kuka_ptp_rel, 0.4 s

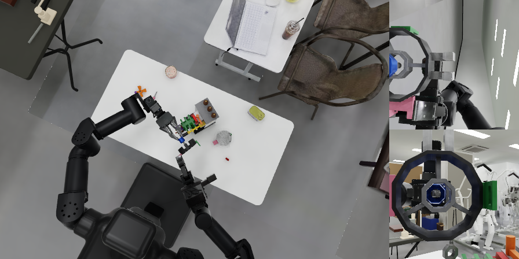R joints -12 -62 57 -143 -129 -20 1, 358 -24 331, 64 77 -1, 0 -2 -100, 40. L joints -58 35 -71 -69 66 -10 -82, 451 29 334, -40 -92 0, -92 40 2, 21. Camera 423 -72 1383, 9 4 -100, 45 -89 0

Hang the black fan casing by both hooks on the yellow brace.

R: PTP_REL {A1 -0.78, A2 1.17, A3 -0.27, A4 0.61, A5 -2.12, A6 1.19, A7 -0.21}
R: GRIP(29.6)
L: GRIP(10.0)
